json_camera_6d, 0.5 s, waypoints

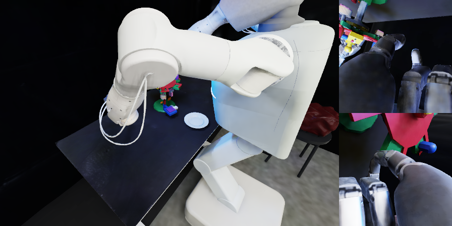R -18 -248 1056, -32 95 0, 9 3 -99, 0, tips -39 -91 193, -39 -95 193, -26 -75 100, -5 -78 93, 13 -85 83. L -216 -55 785, 9 21 97, -87 -46 18, 22, tips -42 80 195, -42 109 195, -25 77 99, -4 79 94, 15 84 84. Camera 622, 0 -79 -62
{"right": {"position": [-0.018, -0.248, 1.056], "rotation": [0.942, 0.319, 0.100, 0.094, 0.035, -0.995], "gripper": 0.000, "thumb": [-0.039, -0.091, 0.193], "index": [-0.039, -0.095, 0.193], "middle": [-0.026, -0.075, 0.100], "ring": [-0.005, -0.078, 0.093], "little": [0.013, -0.085, 0.083]}, "left": {"position": [-0.216, -0.055, 0.785], "rotation": [-0.483, 0.864, -0.143, -0.871, -0.457, 0.180], "gripper": 0.022, "thumb": [-0.042, 0.080, 0.195], "index": [-0.042, 0.109, 0.195], "middle": [-0.025, 0.077, 0.099], "ring": [-0.004, 0.079, 0.094], "little": [0.015, 0.084, 0.084]}}

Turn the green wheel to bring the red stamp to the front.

{"right": {"position": [-0.048, -0.248, 1.058], "rotation": [0.950, 0.264, 0.166, 0.168, 0.018, -0.986], "gripper": 0.000, "thumb": [-0.039, -0.090, 0.194], "index": [-0.039, -0.095, 0.193], "middle": [-0.026, -0.076, 0.100], "ring": [-0.005, -0.078, 0.093], "little": [0.013, -0.085, 0.083]}, "left": {"position": [-0.217, -0.055, 0.786], "rotation": [-0.482, 0.865, -0.143, -0.872, -0.456, 0.180], "gripper": 0.024, "thumb": [-0.042, 0.081, 0.194], "index": [-0.041, 0.109, 0.195], "middle": [-0.025, 0.077, 0.099], "ring": [-0.004, 0.079, 0.094], "little": [0.015, 0.084, 0.084]}}
